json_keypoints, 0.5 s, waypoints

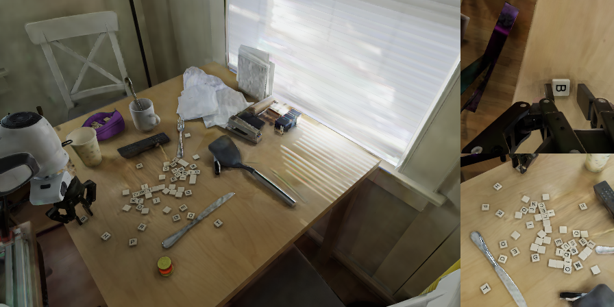R 214 251 17, 1 0 -100, 89 45 0, 32. Camera 352 -373 732, 33 63 -70, 88 -48 -1
{"arm": {"points": [213.5, 251.3, 137.2, 191.0, 238.9, 17.2, 237.4, 262.6, 17.3]}}

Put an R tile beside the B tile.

{"arm": {"points": [332.4, 157.6, 159.9, 311.1, 142.5, 39.9, 353.8, 172.5, 39.9]}}
